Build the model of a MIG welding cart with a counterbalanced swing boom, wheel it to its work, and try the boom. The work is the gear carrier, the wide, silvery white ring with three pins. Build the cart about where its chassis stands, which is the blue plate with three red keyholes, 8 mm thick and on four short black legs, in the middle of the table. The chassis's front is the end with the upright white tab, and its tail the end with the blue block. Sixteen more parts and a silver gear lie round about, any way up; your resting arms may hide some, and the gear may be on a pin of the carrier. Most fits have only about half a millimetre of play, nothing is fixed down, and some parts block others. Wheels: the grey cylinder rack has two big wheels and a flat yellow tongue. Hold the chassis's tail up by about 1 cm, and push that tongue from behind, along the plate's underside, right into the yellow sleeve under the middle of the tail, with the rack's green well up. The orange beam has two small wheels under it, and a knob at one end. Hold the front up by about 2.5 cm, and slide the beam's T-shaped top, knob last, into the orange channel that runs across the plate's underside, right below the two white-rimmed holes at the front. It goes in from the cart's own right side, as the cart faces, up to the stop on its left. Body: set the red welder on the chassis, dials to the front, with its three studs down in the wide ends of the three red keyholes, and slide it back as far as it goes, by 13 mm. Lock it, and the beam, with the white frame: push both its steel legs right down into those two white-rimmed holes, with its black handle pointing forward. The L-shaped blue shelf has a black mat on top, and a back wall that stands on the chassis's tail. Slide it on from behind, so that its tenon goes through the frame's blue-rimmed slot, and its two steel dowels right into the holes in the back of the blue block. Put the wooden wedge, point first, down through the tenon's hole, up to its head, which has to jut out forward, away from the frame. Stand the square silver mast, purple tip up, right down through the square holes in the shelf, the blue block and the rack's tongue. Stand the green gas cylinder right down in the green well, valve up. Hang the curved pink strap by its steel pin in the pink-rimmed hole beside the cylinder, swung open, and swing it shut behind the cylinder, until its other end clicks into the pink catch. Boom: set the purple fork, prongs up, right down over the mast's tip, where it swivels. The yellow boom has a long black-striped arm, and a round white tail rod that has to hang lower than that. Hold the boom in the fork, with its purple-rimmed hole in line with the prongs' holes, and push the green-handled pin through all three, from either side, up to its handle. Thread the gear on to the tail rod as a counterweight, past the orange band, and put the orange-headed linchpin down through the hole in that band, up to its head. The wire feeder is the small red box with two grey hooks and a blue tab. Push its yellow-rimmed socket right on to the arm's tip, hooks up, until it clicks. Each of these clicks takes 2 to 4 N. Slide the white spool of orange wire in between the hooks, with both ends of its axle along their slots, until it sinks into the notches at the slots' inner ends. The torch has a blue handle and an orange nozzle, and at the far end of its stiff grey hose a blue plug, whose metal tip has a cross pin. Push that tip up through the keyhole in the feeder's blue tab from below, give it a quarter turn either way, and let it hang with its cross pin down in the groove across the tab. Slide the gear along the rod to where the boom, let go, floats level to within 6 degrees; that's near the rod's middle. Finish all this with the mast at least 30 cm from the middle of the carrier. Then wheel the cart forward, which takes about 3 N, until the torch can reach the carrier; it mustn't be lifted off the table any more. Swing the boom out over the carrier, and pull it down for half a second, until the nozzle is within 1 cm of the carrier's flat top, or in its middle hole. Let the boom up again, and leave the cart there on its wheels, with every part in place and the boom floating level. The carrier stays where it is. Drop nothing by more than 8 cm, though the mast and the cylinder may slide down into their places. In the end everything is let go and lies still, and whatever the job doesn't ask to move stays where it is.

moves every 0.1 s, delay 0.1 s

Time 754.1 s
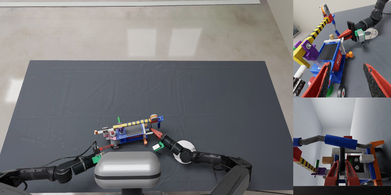C563 R511774339420499561499600500012 L465748302583533545537530412049

R524501505
R522501505
R523501506
R523502507
